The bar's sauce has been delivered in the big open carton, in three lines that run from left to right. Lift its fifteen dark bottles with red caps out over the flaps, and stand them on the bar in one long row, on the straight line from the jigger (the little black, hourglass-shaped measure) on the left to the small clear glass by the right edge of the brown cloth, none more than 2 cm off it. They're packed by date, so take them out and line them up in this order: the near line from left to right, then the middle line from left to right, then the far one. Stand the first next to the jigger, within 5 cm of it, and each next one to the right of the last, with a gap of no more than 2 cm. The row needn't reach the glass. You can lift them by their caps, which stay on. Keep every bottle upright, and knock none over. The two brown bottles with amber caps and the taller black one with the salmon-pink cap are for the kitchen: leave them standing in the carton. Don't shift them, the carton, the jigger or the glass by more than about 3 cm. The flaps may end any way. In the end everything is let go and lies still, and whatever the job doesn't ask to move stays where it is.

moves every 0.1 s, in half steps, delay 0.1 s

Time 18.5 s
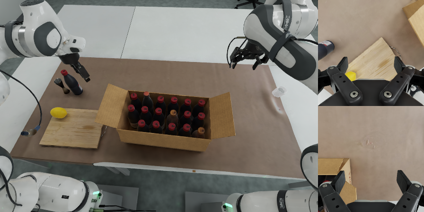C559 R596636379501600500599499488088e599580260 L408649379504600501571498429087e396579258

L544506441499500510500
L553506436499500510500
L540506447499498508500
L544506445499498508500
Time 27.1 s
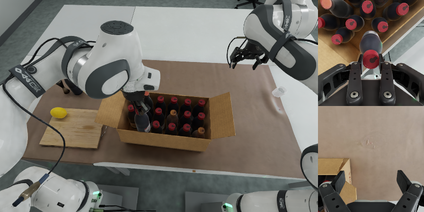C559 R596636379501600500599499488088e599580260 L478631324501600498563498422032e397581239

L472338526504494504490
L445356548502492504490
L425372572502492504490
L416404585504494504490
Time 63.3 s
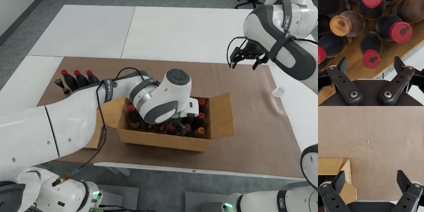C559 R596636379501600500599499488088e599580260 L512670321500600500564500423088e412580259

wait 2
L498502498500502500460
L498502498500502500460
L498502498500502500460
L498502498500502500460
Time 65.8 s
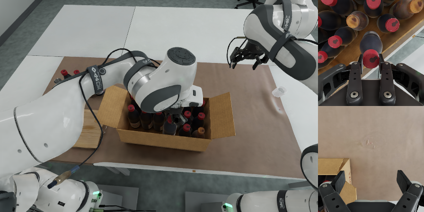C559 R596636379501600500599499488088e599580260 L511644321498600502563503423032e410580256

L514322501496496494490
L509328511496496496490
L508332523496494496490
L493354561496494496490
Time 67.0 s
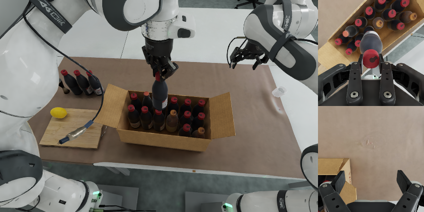C559 R596636379501600500599499488088e599580260 L498603341499600501566501425032e415583273

L465484573
L464490575
L462496579498498498490
L456500586
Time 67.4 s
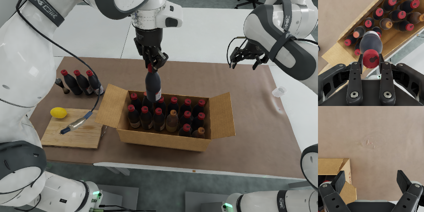C559 R596636379501600500599499488088e599580260 L491602350499600501566501425032e414583276

L465500573
L463502573
L462506575498498498490
L454508584
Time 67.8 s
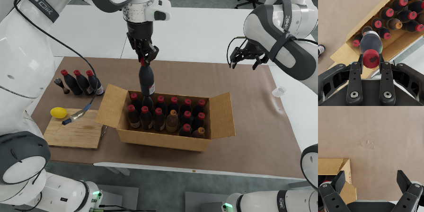C559 R596636379501600500599499488088e599580260 L484604359499600500566501425032e413584280

L465506573
L464510575500496496490
L462516577
L456520586
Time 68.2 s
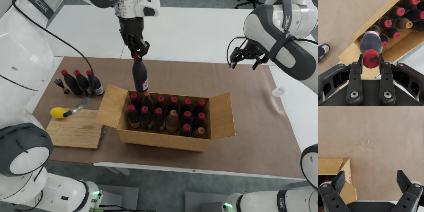C559 R596636379501600500599499488088e599580260 L476606368499600499567500426032e412585283

L465516571
L463522571
L461528571
L454534576
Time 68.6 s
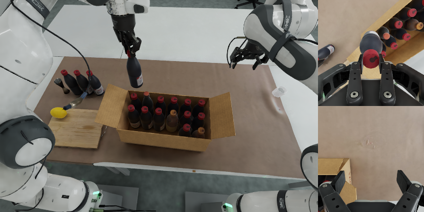C559 R596636379501600500599499488088e599580260 L469609376500600499567499426032e411585285

L465530563
L460536561502496500490
L458540561
L451546566
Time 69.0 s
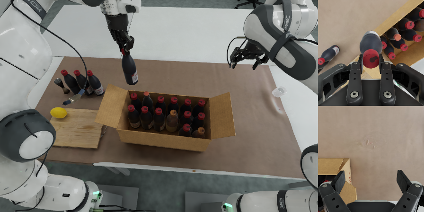C559 R596636379501600500599499488088e599580260 L461614384500600499568499427032e409586288

L460538555
L456542555
L456546553
L450552558
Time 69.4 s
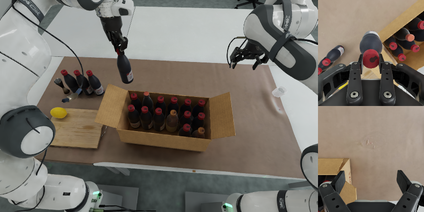C559 R596636379501600500599499488088e599580260 L454620391499600499568500427032e407586289

L461544547
L459548545502496498490
L457554545
L451560548
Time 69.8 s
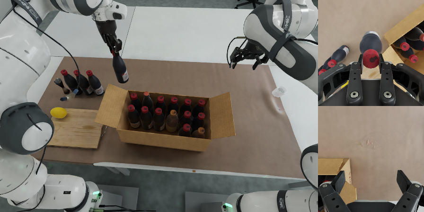C559 R596636379501600500599499488088e599580260 L446627397499600500569500427032e405586289

L463548537
L462552533
L462556531
L456564533
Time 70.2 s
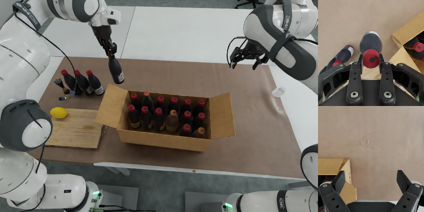C559 R596636379501600500599499488088e599580260 L438635402499600500569501428032e404586290

L466552527
L465556521
L465560519
L461568519
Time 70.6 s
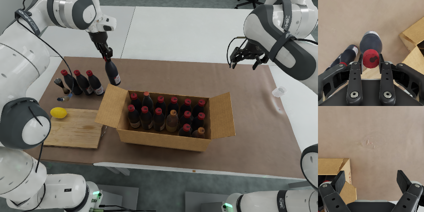C559 R596636379501600500599499488088e599580260 L430644405498600499569501427032e402586290

L471554514
L471556508502496496490
L470560506502496494490
L468566504502496494490
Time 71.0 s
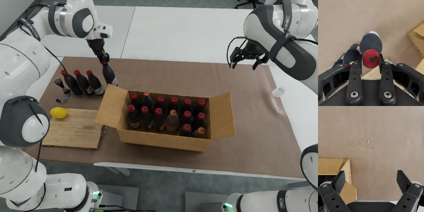C559 R596636379501600500599499488088e599580260 L424654408498600499569501428032e401586290

L476552502502498494490
L482546499502498494490
L488536499502498494490
L492532499502498494490
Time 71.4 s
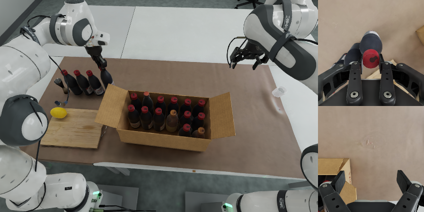C559 R596636379501600500599499488088e599580260 L418663408498600499569501428032e400586290

L496528498502498494490
L498522498504498494490
L500518500504498494490
L502512500504498494490
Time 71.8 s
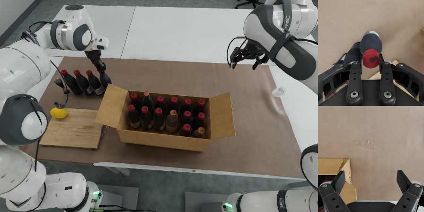C559 R596636379501600500599499488088e599580260 L415668408497600499569501428032e399586290

L504510500502498494490
L504508500502498494490
L504510502502498494490
L506506504504498494490
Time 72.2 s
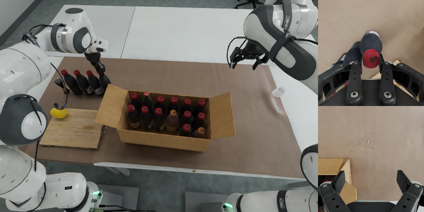C559 R596636379501600500599499488088e599580260 L414671407497600499569501428032e399586290

L508502503504498494490
L510498503504498494490
L512496503502498494490
L512496503502498494490
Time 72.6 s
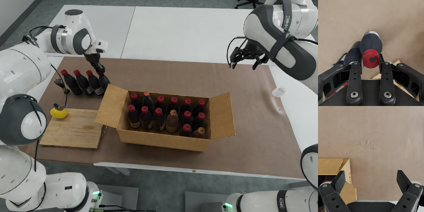C559 R596636379501600500599499488088e599580260 L413671407498600499569501428032e399586290

L510496503
L508496501
L504498500
L504498500
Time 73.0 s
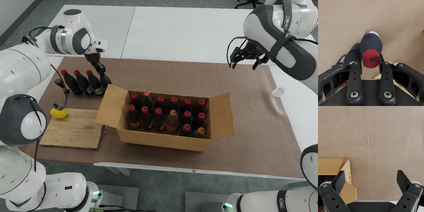C559 R596636379501600500599499488088e599580260 L414671408500600500570500429032e399586290

hold
hold
hold
hold
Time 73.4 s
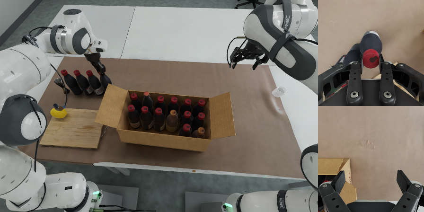C559 R596636379501600500599499488088e599580260 L415671408500600500570500428032e399586290

hold
hold
L500500500500498500540
L500500500500498500540
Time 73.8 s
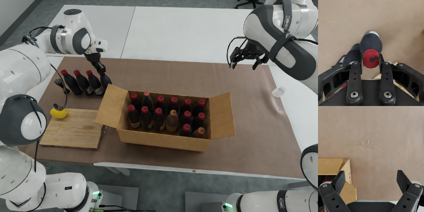C559 R596636379501600500599499488088e599580260 L415671408500600500570500428032e399586290

L500490500500498500540
L500480500500500500540
L508458493498500500537
L513438489496500500525
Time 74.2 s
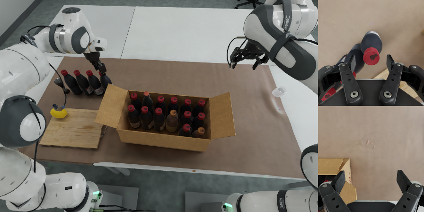C559 R596636379501600500599499488088e599580260 L415667408500600502570501429074e399585288

L544428467496500500513
L570426449
L584446438
L585466433
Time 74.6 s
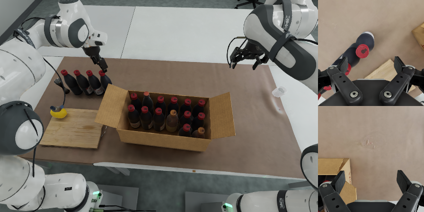C559 R596636379501600500599499488088e599580260 L423655402501600502569501427087e401583283

L579484434494498502500
L554502448494496500500
L550508446494496500500
L554510444494496502500
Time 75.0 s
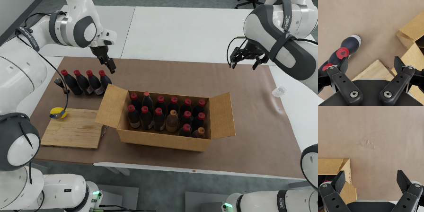C559 R596636379501600500599499488088e599580260 L434650395501600503568501427087e403582276

L563508437494496502500
L552508446494496502500
L554508444494496502500
L554508442494496502500
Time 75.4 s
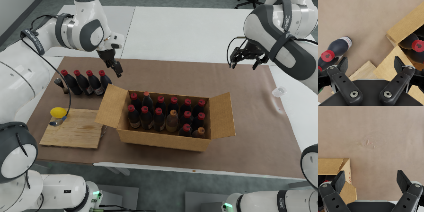C559 R596636379501600500599499488088e599580260 L444650387501600502567501426087e404581272

L563508437494496502500
L550508446496496504500
L552508444496496504500
L556508442496496504500
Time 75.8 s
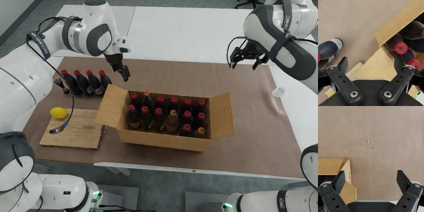C559 R596636379501600500599499488088e599580260 L454649380501600502567500426087e405580268

L563508437
L550508448496496502500
L550508446
L552508446496498502500
